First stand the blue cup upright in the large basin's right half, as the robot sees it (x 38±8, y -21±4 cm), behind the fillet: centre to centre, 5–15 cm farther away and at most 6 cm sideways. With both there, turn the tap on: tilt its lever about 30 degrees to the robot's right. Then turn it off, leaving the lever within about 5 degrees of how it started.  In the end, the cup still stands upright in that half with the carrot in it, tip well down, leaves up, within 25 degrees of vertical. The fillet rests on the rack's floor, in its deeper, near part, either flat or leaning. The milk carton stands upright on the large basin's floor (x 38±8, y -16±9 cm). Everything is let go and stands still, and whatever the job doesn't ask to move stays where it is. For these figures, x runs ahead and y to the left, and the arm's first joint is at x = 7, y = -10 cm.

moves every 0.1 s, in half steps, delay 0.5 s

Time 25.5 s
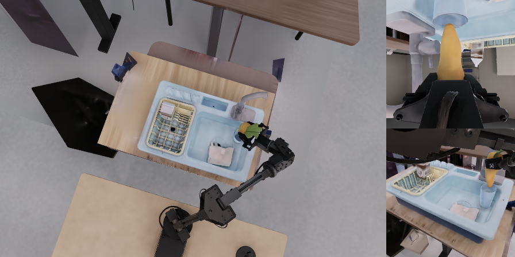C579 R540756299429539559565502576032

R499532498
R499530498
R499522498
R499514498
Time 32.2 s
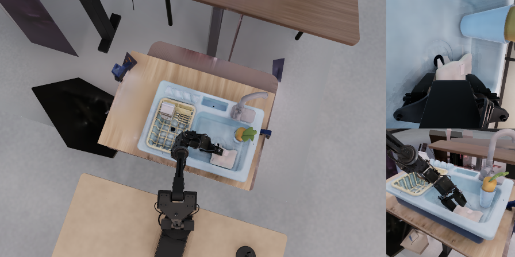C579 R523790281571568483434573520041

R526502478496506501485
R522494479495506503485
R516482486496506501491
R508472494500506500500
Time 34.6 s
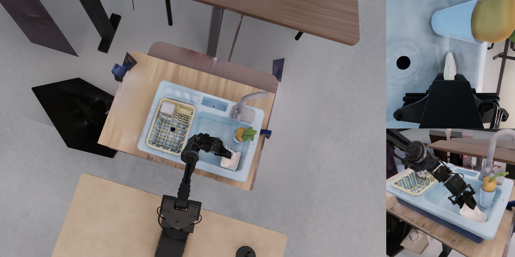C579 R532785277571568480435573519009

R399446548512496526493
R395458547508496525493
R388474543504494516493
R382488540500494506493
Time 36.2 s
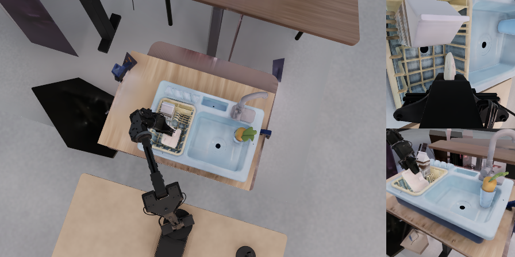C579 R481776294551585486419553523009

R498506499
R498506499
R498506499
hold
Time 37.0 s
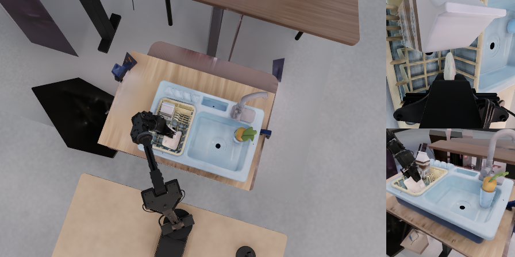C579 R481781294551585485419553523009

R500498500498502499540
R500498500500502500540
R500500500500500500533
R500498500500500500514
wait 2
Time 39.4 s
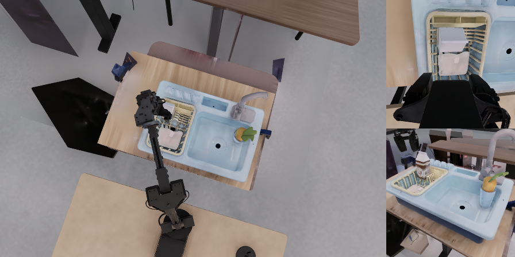C579 R474756306510599492404512526050

hold
hold
hold
hold
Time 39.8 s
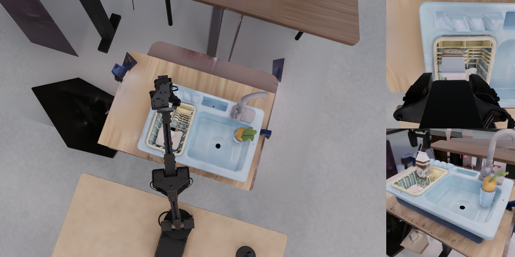C579 R478758316495600493404498528050

hold
hold
hold
hold
R502516501498502499500
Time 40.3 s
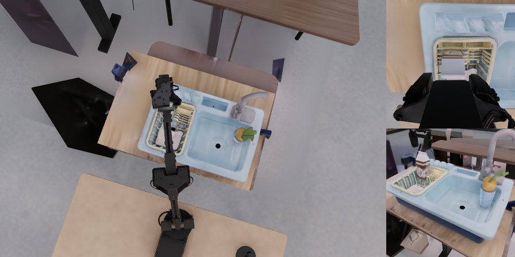C579 R479758317495600493404497528050

R502532501496504501500
R501538498
R499534496500502500500
R497530495
R497530495
R497514497
R497502497
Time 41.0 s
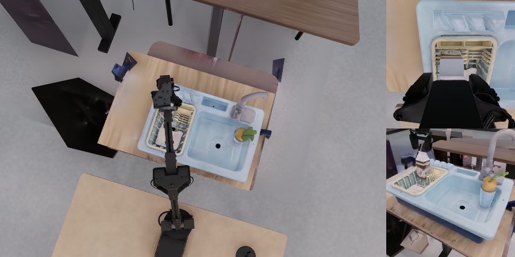C579 R479761316494599490404498528050

hold
hold
R498498501502500499460
R498498501502500499460
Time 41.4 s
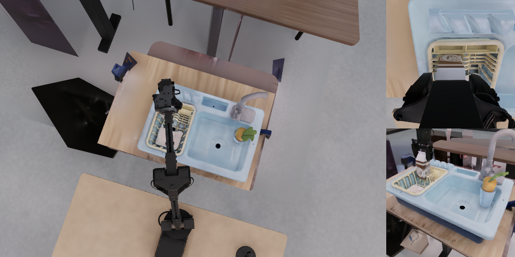C579 R479769316494599488404498529050

R498500499502500499463
R500500500502500501463
R500498500500500500463
hold
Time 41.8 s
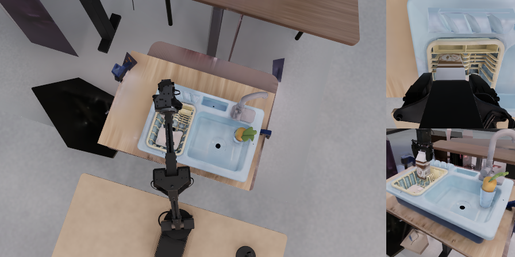C579 R479769315494599489404498529045

hold
hold
hold
R500480500
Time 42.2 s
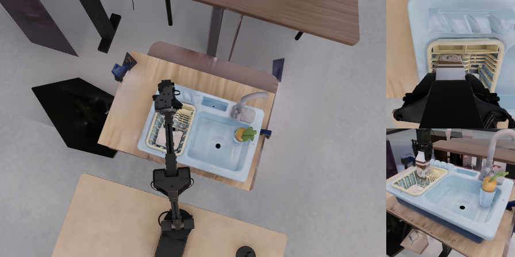C579 R479769315494599489404498529038

R499460502
R511432497
R525416492504500499490
R558448474507500496490
R594486456510500494490
R614494443510504494490
R618490442512506495490
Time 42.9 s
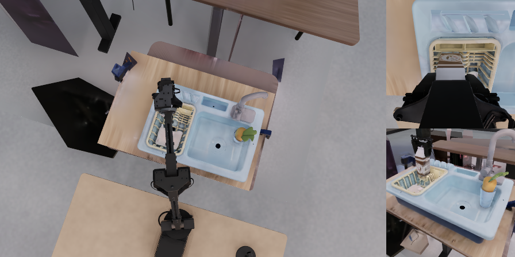C579 R479763316494599490404497528038

R615492441512504495490
R613498440510504494490
R584532456507506496490
R555566471505506497490
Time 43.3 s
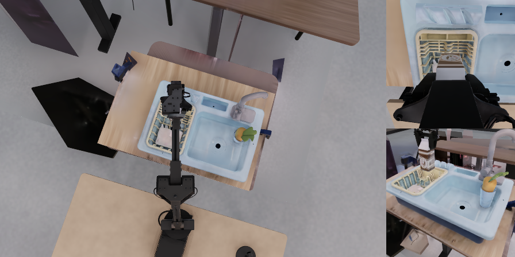C579 R490756309495600492404497526038

R527582484499500498490
R510580492494500498490
R505558497
R505538497
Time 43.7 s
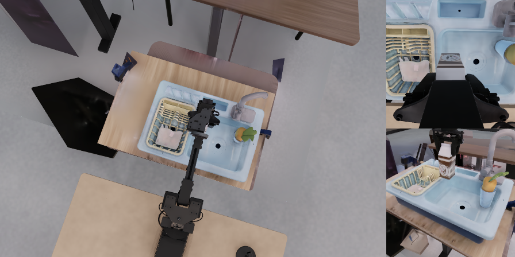C579 R510757299497600500404498528038

R505528497
R505524497
R505516497
R502508499
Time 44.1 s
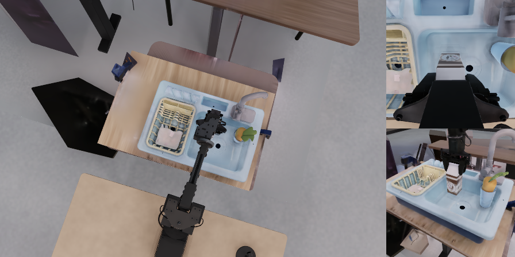C579 R515770297499600501404498529038

R504504499
R504504499
R504504499
R504504499
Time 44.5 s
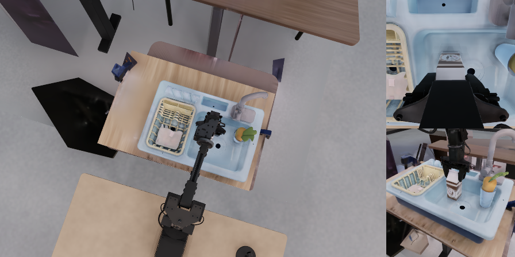C579 R515775297498600501404498528038

R504504499
hold
hold
hold
hold
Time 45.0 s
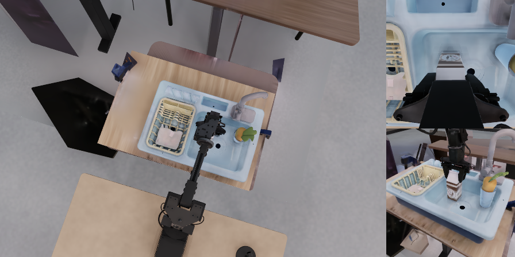C579 R515776297499600500404499528038

R500500500500500500514
R500500500500500500514
R500498500502500501512
hold
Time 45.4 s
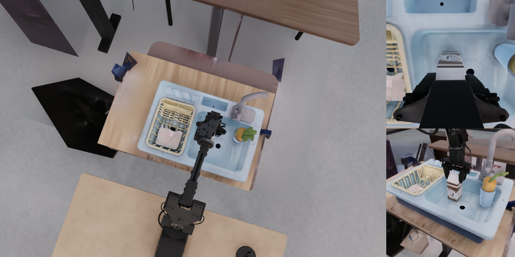C579 R515776297499600500404499528038

hold
hold
hold
R498476501
R499454502502500499500
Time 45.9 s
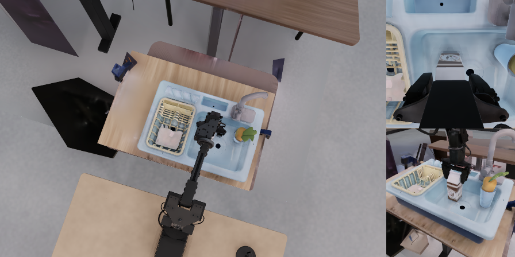C579 R515776297499600500404499529050

R496428501
R491410496
R478422474502498501500
R465442454
R467458458
R471472468
R481486485
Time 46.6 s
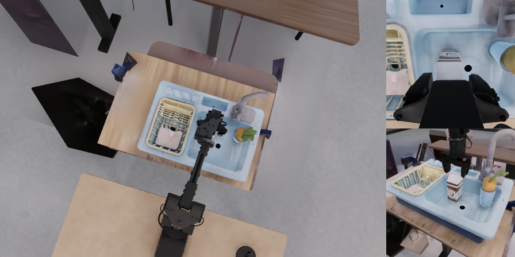C579 R515766296499600500404499529050

R489494493
R492498498
R492496500
R492498500
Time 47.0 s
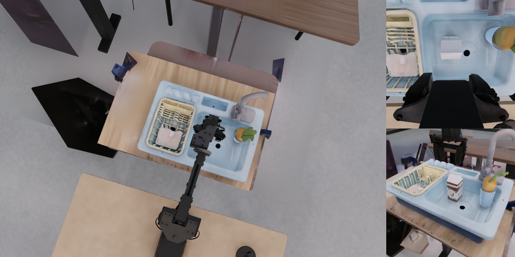C579 R512757290500600502404499529050

R494498498
R496498499
hold
hold
hold
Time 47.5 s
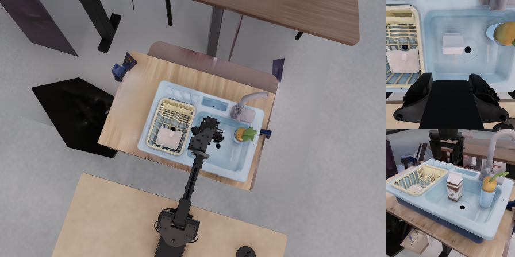C579 R511756288500600502404499529050

hold
hold
hold
hold
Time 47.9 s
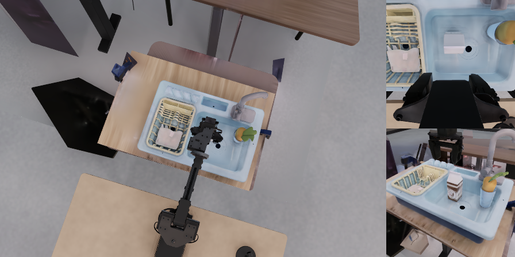C579 R511756288500600502404499529050

hold
hold
hold
hold
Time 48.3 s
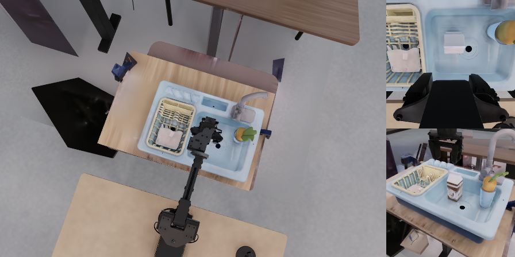C579 R511756288500600502404499529050

hold
hold
hold
hold
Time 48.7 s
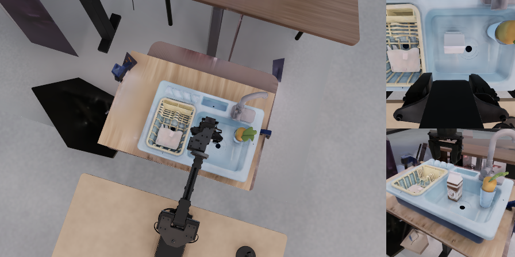C579 R510756288500600502404499529050

done
